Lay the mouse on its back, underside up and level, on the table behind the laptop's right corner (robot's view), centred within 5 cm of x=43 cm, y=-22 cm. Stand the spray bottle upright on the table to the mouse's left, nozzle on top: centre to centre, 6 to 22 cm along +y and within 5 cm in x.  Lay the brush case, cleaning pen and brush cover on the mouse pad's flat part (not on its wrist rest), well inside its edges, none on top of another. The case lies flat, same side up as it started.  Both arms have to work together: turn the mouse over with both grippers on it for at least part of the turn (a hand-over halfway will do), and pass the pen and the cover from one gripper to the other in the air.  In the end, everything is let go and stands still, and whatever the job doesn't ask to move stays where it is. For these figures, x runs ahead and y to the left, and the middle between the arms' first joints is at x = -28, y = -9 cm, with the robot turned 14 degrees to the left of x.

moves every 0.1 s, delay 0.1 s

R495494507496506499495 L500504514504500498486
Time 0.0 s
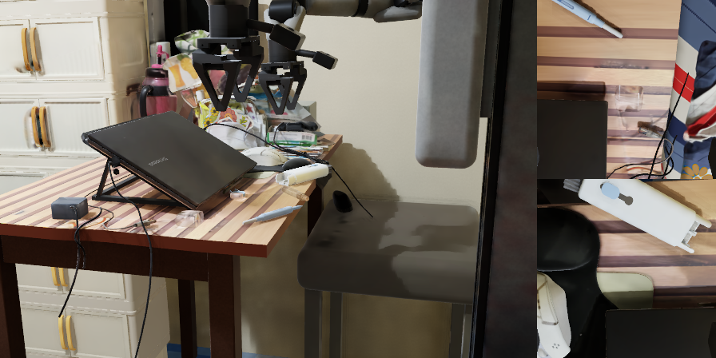C515 R508547562504600496471497404089e580486606 L486533477501600503474503404089e524469402

R492489516491512498495 L500506530508501496486
R485482527488520497500e500464507 L501510546512501494493
R484480530486523495500e499463506 L501513555514502493500e480539524
R483477534485524495500 L501514561516502493500e479539529
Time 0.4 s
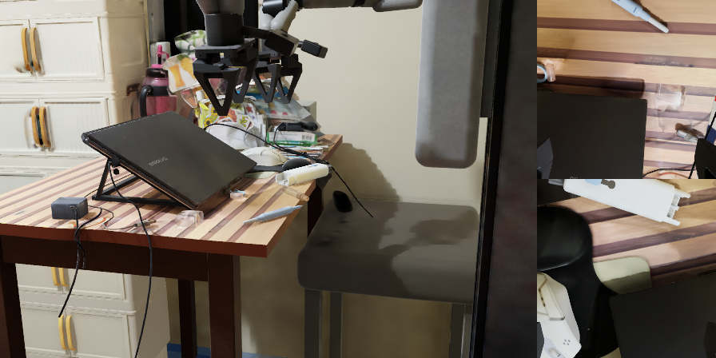C515 R504542567504598480452484414084e580480607 L485537489507599514474515405075e520478406

R481475533484525496500 L496509563517501494500
R482476533483525495500 L498507565515501495500
R481476532483525496500 L503511564513502495500
R482477532484525495500 L506512565511501497500
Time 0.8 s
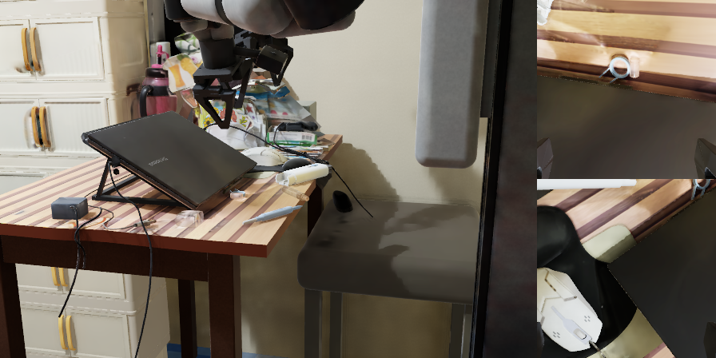C515 R495531580498589454425469442084e580472608 L484543513515593532476535410075e513494419

R483477531483524495500 L505511564508499499500
R482477533483524495500 L508510564506498500500
R482477532484524495500 L507510563503498502500
R482477530483524495500 L509510563500498504500e494515547
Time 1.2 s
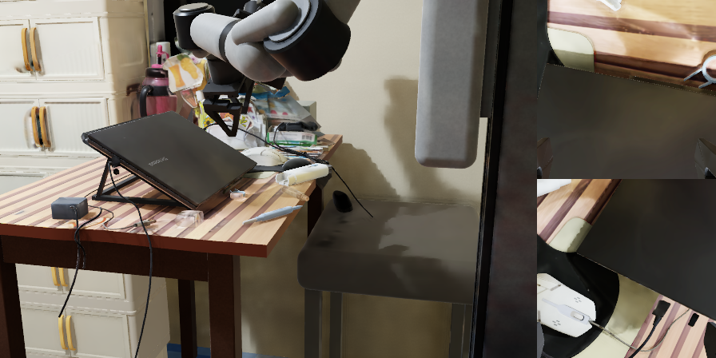C515 R486520594482574435407465487084e579470608 L486550539514591540478542412075e511508439

R482476531483524495500 L510509563498497506500e494510549
R484478530484523495500 L508507561496496509500
R484479528484522496500 L507505562495495510500
R487483524487518497500 L510506561493496509500
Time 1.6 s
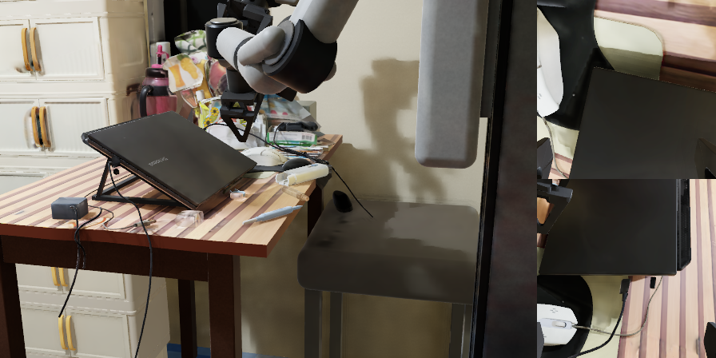C515 R478511606463558428407473526084e579469607 L490558563502594533480533408075e510513459

R489485521490515498500 L510506561493496509500
R494491510495508499500 L509506558494496510500e502484561
R499498505499503499500 L509506556495496509500e505479560
R501501502 L502509540498498506500
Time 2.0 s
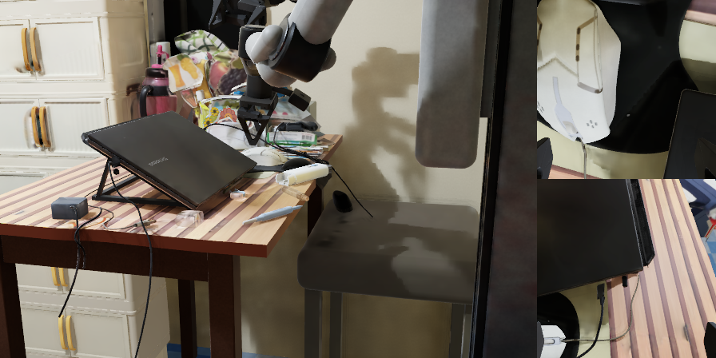C515 R475507610455553428411478540084e578468607 L493565584489597521483518403075e512510480

L500513526
L499510511
R500500502 L501503504
L501496504
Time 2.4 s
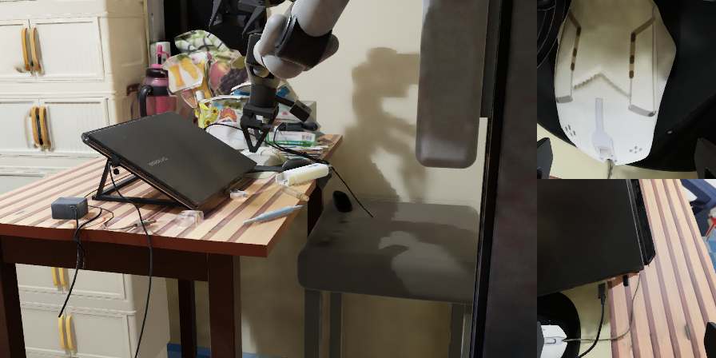C515 R475507610455553428411478540084e578468607 L492569589487597520483518403075e513507490

L501495505
L501495505
L501495505
L501497503
hold
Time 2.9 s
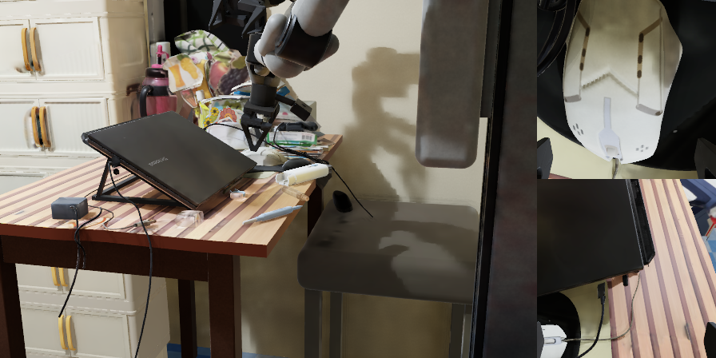C515 R475507610455553428411478540084e578468607 L493569590487597521483518403075e513507491

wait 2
L498508505
L497517510500502500500
L498523507
L499521505
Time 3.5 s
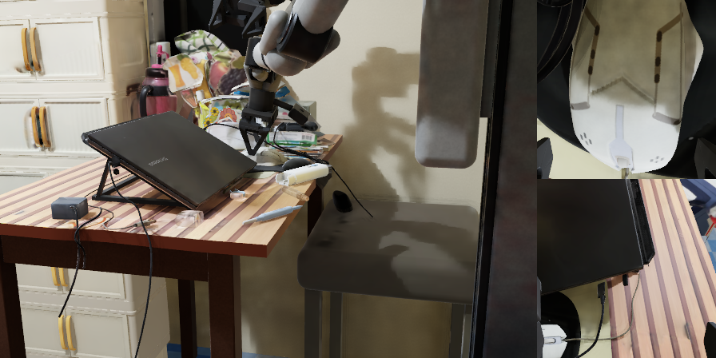C515 R475507611455553428411478540084e578468607 L492573593486597522481519404075e514505494

L500511503
L501503501
hold
hold
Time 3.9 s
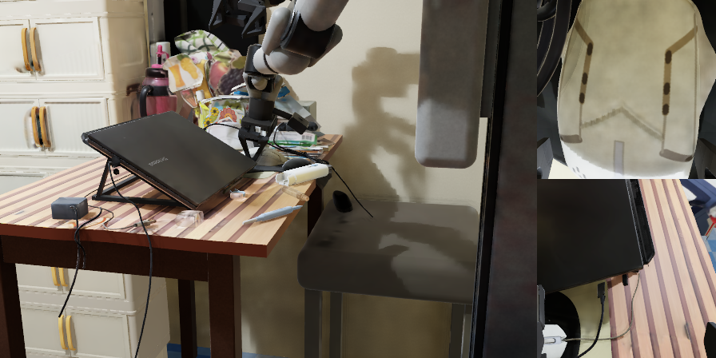C515 R475507611455553428411478540084e578468607 L492576594487597522481519404075e515504497

L500502498
L500502499
L500502498
L500501499
L500501499499500500471
L500501499499500500471
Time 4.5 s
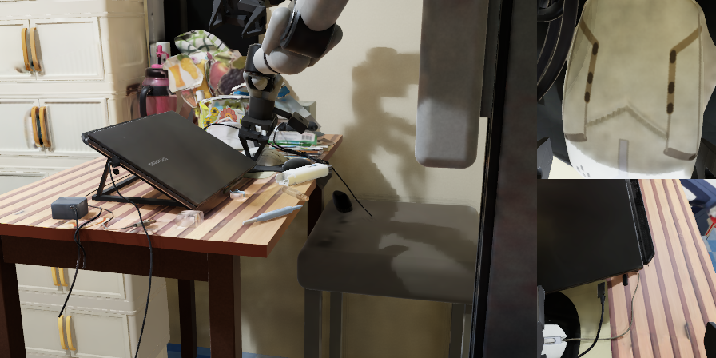C515 R475507611455553428411478540084e578468607 L492577594487597522481519404061e515504497

L500501499500500500485
L500500499500500500486
L500500500500500500486
L500500500500500500486
R500501495495502495500 L499486495
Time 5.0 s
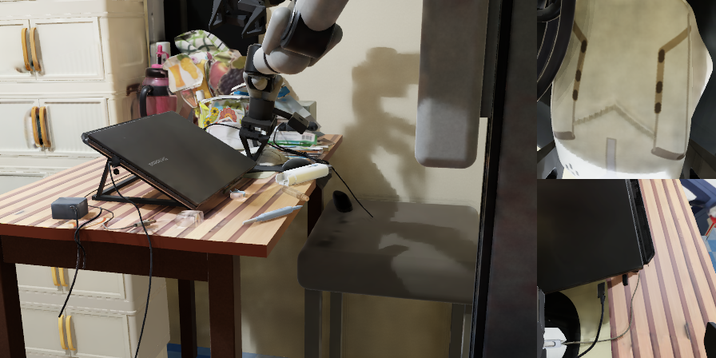C515 R475507611455553428411478540084e578468607 L492577594487597521481519404061e515504497

R501503491490504490500 L499473490
R501504484486504485500 L501458488
R501503480483505482500 L503450486501499501490
R501501477482505481500 L495450484511497500490
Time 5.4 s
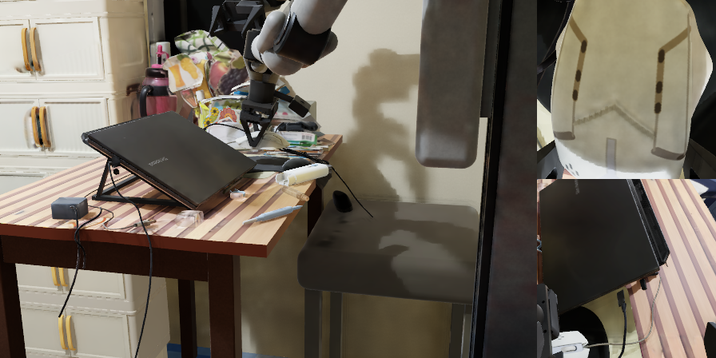C515 R475509608457549424414505551084e578467607 L493561590487596523481520404061e512507486

R501502476481505480500 L486456481520495498490
R500502476480505480500 L474473476524493497490
R500501476480506480500 L474482478527494496490
R500502477480506480500 L478484480528494495490
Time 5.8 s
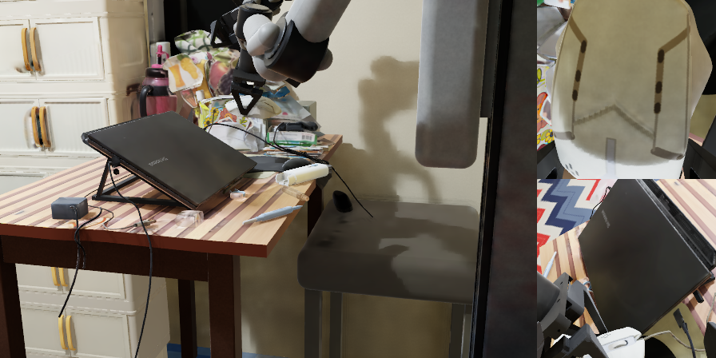C515 R476511599463538416428545552084e575468607 L485545584486583554488553416061e511513469

R499502479481506481500 L477481481528494496490
R498502479480507481500 L479479483528495496490
R498502478480507480500 L480478483528495496490
R499503480481507480500 L480478483528495496490
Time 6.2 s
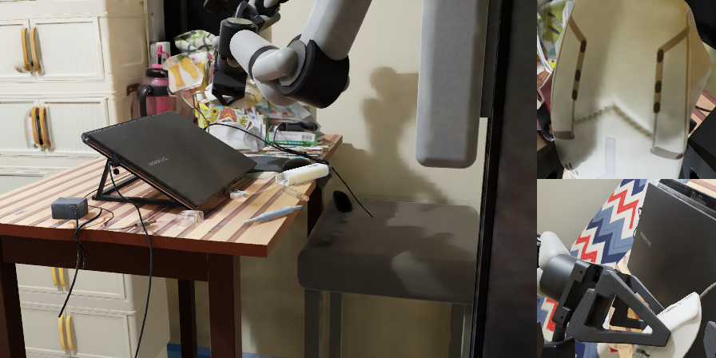C515 R477512592463526411449574543084e572471606 L476537578484559579496579439061e515519456

R498503480481507481500 L480477483529495496490
R498503480481507480500 L479476483529495496490
R498504480481507480500 L479475483529495496490
R498503480482507481500 L479477484527495496490
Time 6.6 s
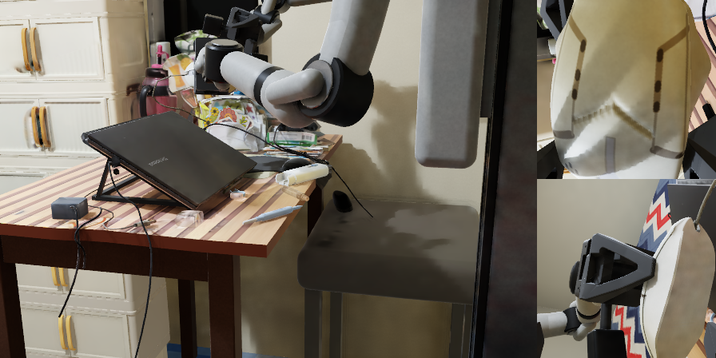C515 R476514584459513410479595523084e569474605 L467527570479523595502597477061e522525450

R498504481482507481500 L479480485526495496490
R496503479485506484500 L484481489522496497490
R492502477489504488500 L487483492518497497490
R487498476494502495500 L494488496510499498490
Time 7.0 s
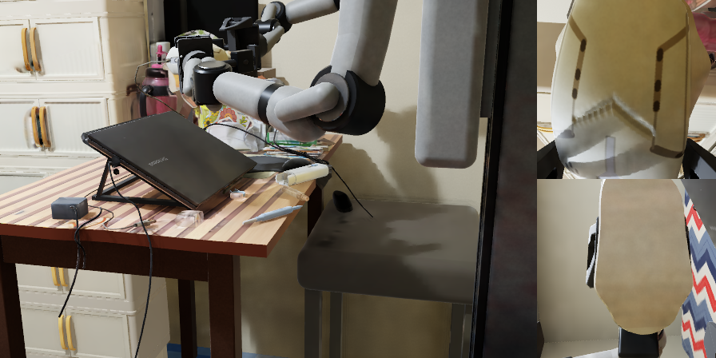C515 R476516574452504412510600499084e566476604 L458519564473491596507599512061e525528451

R483497475 L498494499504500499490
R483497474 L499497500
R485497472e489495496 L499496500
R491498484e492494497 L498496500
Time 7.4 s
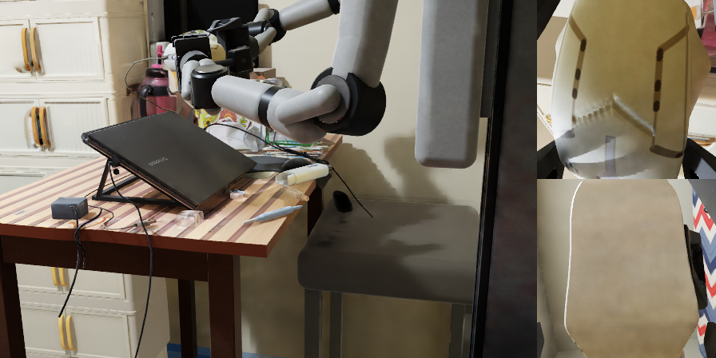C515 R471517566452503413511599498084e563476603 L458518564473489596507599514061e526529452

R495495495 L498495500
R496495502 L499497500
R497497501
R498498501
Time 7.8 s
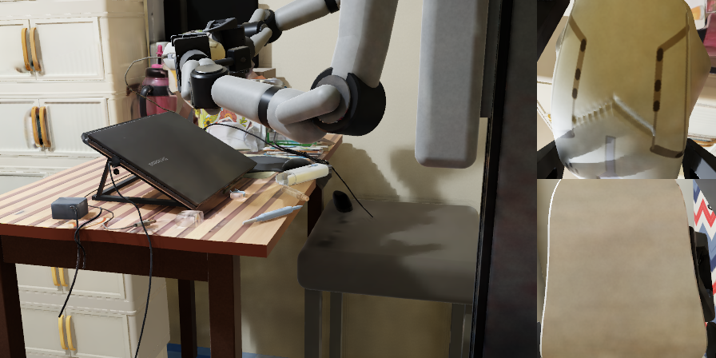C515 R469517562453503412511599498084e561475602 L458518564473488595508599515061e526529453

R498497500
R499497500
R499498500
hold
hold
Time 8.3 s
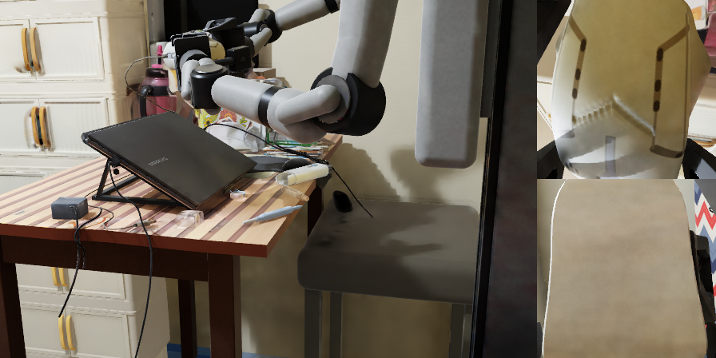C515 R469516562452502412510599497084e561475602 L458518564473487595508599515061e526529453

hold
hold
R499500504500500500461
R498500507500500500461
R499501506500501499476
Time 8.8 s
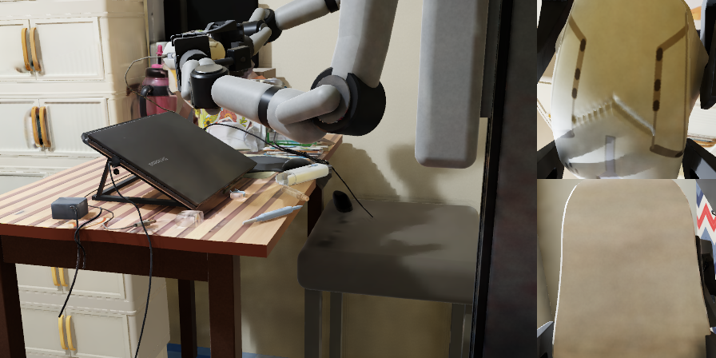C515 R469516563452502412510599497065e561475602 L458517564473487595508598516061e526529453

R499501503500501500485 L500502499
R499501502507500500485 L500501499506499501490
R499501501514499501485 L499501499513498501490
R499499502518499502490 L500498500517498502490
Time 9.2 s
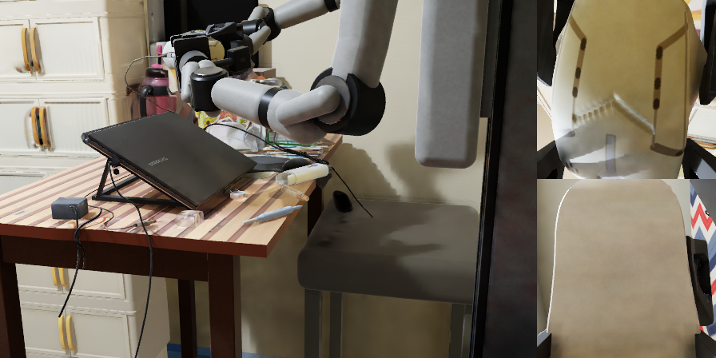C515 R468516563453509412509599506062e561473602 L458517564472478593507597525060e526529455

R500499503518499502490 L501497501517499502490
R500499503511499501490 L501499500510499501490e509507519
R500499503504500500490e499491499 L501499500503500500490e509506511
R501500502e499494499
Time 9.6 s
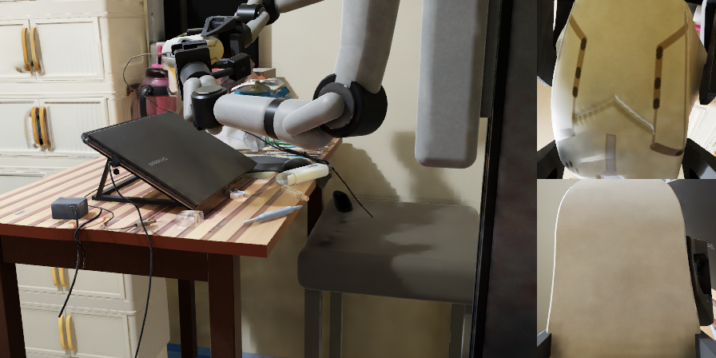C515 R468516563454521414507598520062e562468603 L458517564471464589505592539060e528531461

R499499502
R500500502
hold
R500500502
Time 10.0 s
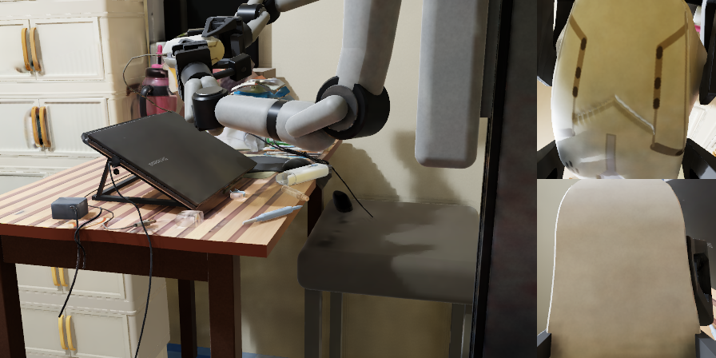C515 R468516563454522414508598521062e562467603 L458517564471464589505592539060e529531461

R500500502
R500500502
R500501502
R500501502
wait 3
L500500500500500500518
L500500500501500500518
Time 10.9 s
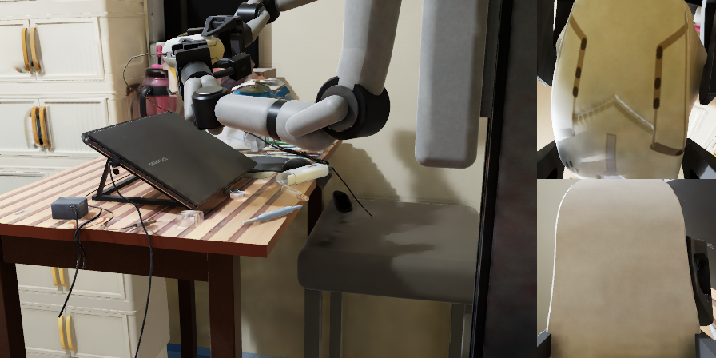C515 R468516563454522414507598521062e562467603 L458516564471464589505592539062e529531462

L501500500501500500514
R501499494 L502500501
R500500495
R501500495
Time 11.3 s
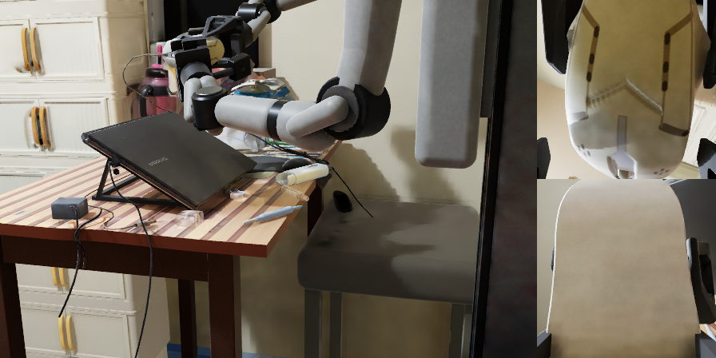C515 R468516565452523415508597522062e563467603 L457517564471464589505592539077e529532461

R501500498
L504505488
L508510476
L514520462496501497500
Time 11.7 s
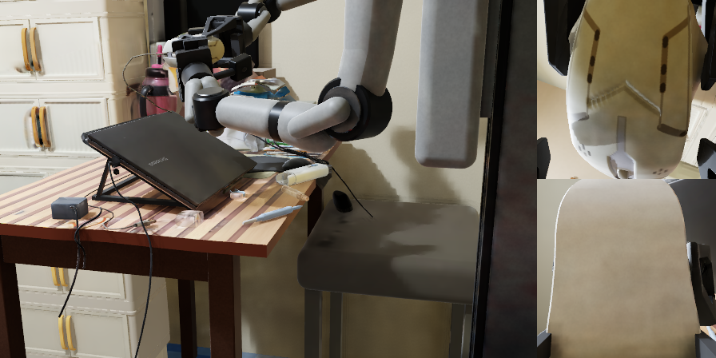C515 R468516565453522415508597521062e563467603 L459517561472464589505592539077e531532459

L515525454493501494500e536513467
R494507508506502499490 L517531456484503488500e537509461
R487515517513505499490 L520535462479504483500
R479521528520508499490 L521532464477505483500
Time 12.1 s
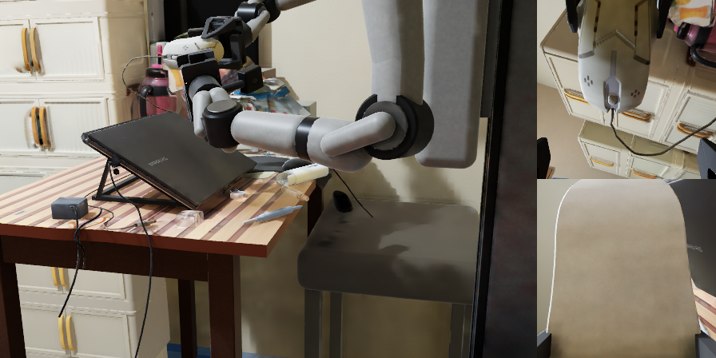C515 R467518567451527417509596526062e562466602 L465526544471480594516595525077e542535445

R476524533523509498490 L517532462476504483500
R475526536525509498490 L519531463476505482500
R474526535526509498490 L520532463476505482500
R473526535527510498490 L520532462476505483500
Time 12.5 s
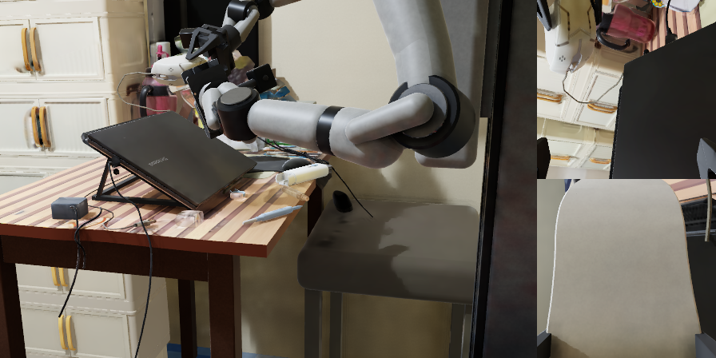C515 R457528581443553438517582555062e558466601 L472538529476519595540591492077e547529425

R473527535527509498490 L521531462476506482500
R473527535526509498490 L520530462476506482500
R473526535526510499490 L520529463476505483500
R473525534526510499490 L521529463476505483500
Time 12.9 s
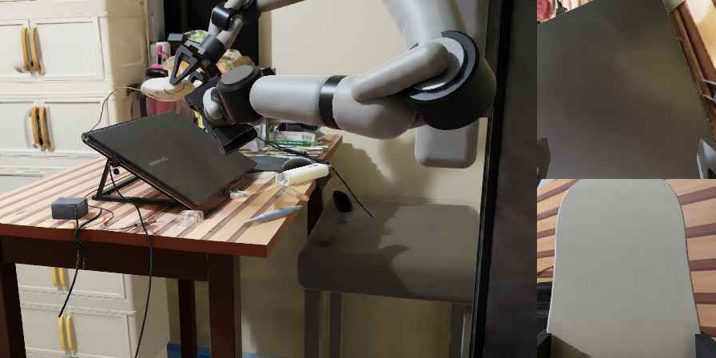C515 R447540597438573472529554579062e550470597 L479550514491553584559571461077e546517410

R473526533526509498490 L521528462476506482500e484464479
R474531531526509498490 L519527461476505482500e482466484
R474532528526509499490 L516524461476505483500
R485541510518507499490 L517523463478505484500
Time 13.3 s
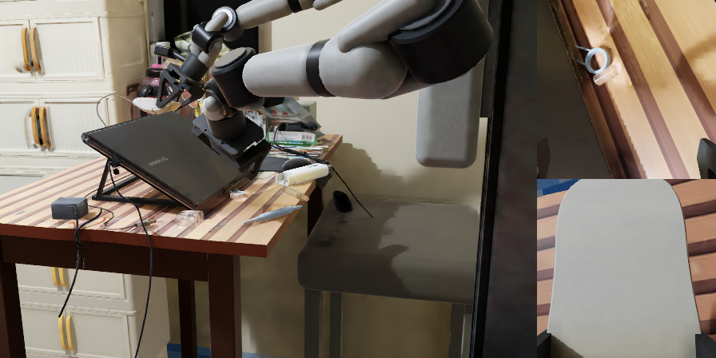C515 R436552614438578512542519589062e539476589 L487562498513578562569537438077e541505403

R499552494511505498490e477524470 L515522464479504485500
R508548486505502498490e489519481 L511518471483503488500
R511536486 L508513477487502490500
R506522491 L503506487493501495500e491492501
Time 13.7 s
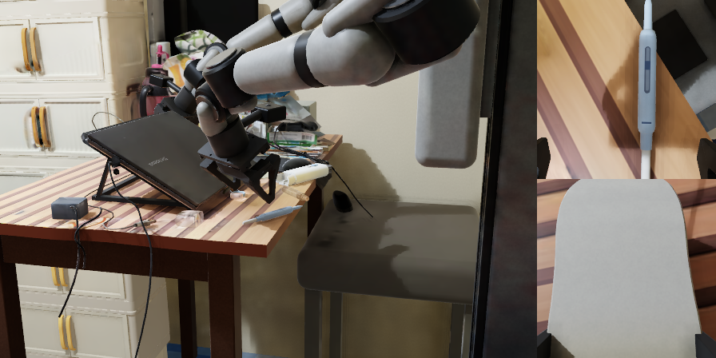C515 R436570612441576526547506588061e530485579 L494571486533586538570505429077e537500402

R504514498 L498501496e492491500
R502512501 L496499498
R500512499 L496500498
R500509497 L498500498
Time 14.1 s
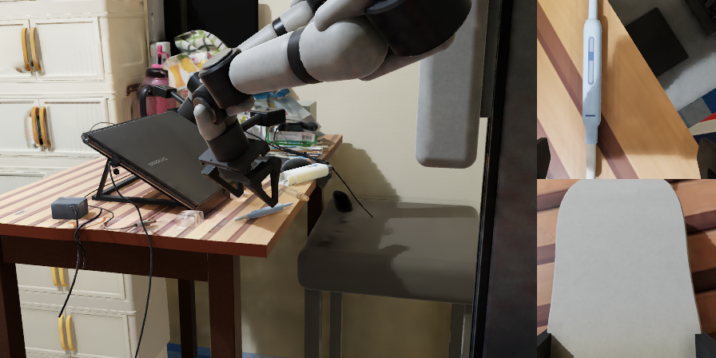C515 R437575612441576528548505588061e530487577 L495571484536586535569500428077e535499402

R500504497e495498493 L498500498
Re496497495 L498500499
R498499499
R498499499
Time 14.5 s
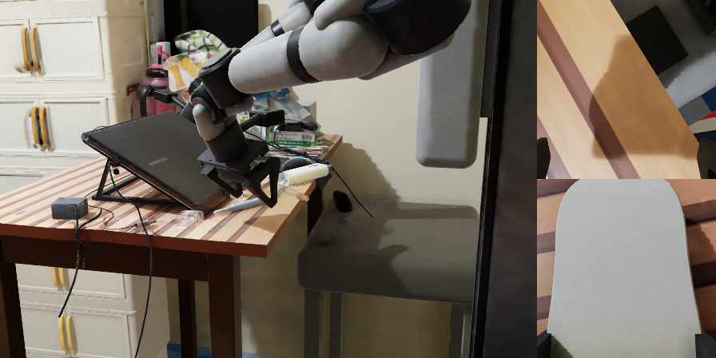C515 R438577612441576528547504588061e529488575 L494572483536587534570500428077e535498402

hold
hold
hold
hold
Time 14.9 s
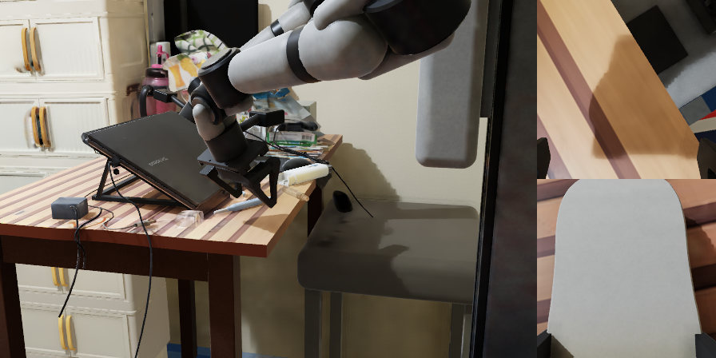C515 R437577612441576528548505588061e528488575 L494572483536587534570500428077e535498402

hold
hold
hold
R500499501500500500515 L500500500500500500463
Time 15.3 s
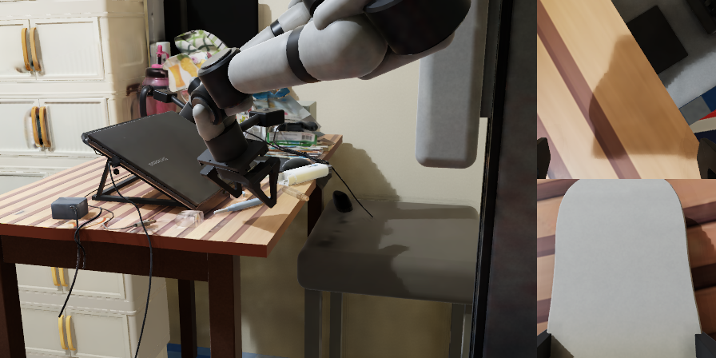C515 R437577611441576528548505588061e528488575 L494572483536587534570500428077e535498402

R500500501500500500515 L500500500500500500463
R500500500500500500512 L500500500500500500477
hold
hold
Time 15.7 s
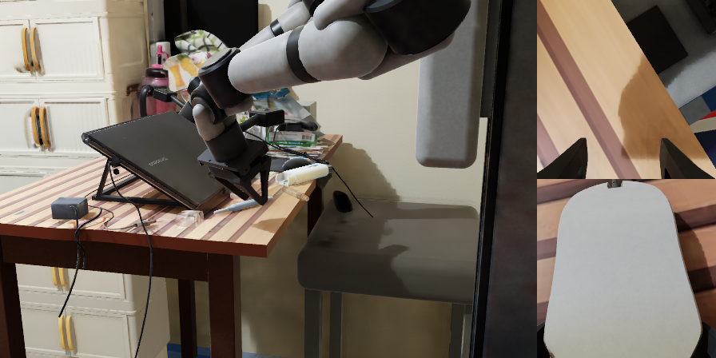C515 R437576612441576527548505588075e528488575 L494572483536587534570500428038e535498402

hold
hold
hold
R500489500 L500501514496500503500
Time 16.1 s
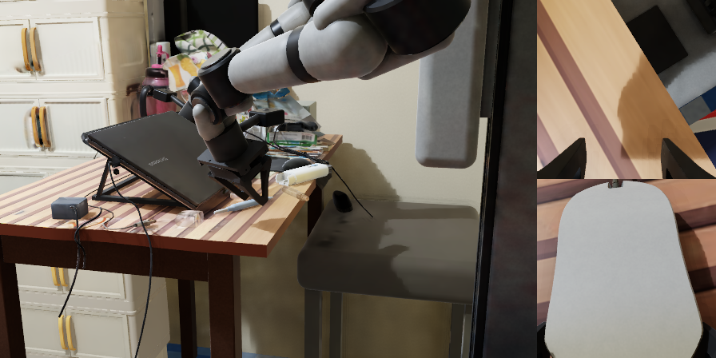C515 R437576612441576527547505588075e529487576 L494572483536587534570500428039e535499403

R500477500 L500502529492500507500
R493463504502495503500 L503498549491502511500
R487455509504492506500 L499497556489502514500e482528536
R484457507504489508500 L498495552491501512500e476518536
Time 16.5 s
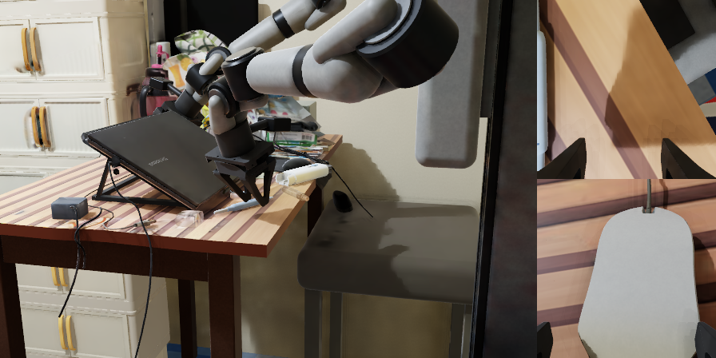C515 R435567609437574524542506591075e532483580 L495575495525594521570497429039e534508410

R481460501503487508500 L491494541492501512500
R485467502503489506500 L491504523494499508500
R488472502503491505500 L502511516e488500514
R493485501502495503500 L502517505e490494506
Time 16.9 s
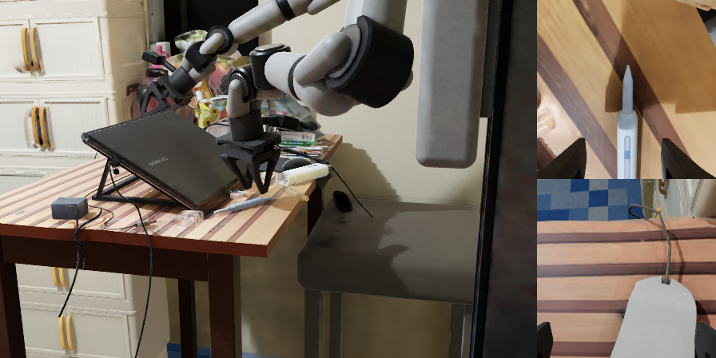C515 R428553609427567516527506596075e534477584 L495576510513598512570500428039e527514422

R498496501 L498515503
L499507503
Re498496497 L502502503
Re498496497 L502501502
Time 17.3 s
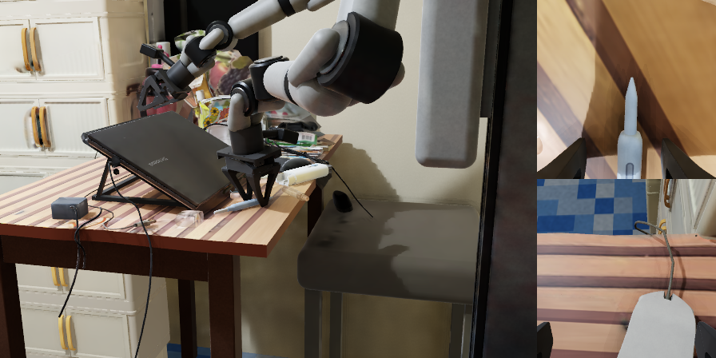C515 R427550610426566515524505597075e534475585 L494581510512599511570499429039e525513423

R500498502 L502501501
R497496499 L502501501
L502501501
L502501501
